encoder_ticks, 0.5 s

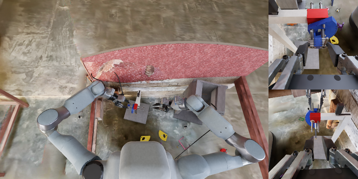R joints 3 13 -43 115 53 -24 -48, 395 -117 466, 14 75 -65, 98 -18 0, 18. L joints 151 39 -97 -88 -51 -1 60, 433 70 386, -19 -68 -71, -96 26 1, 40. Camera 53 30 1549, 40 -1 -91, -1 -100 0
2083,2196,1558,3351,2647,1778,1499,18,3761,2495,942,1046,1470,2042,2728,40

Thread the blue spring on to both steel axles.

2083,2196,1558,3351,2647,1778,1499,19,3761,2502,941,1036,1467,2052,2716,0
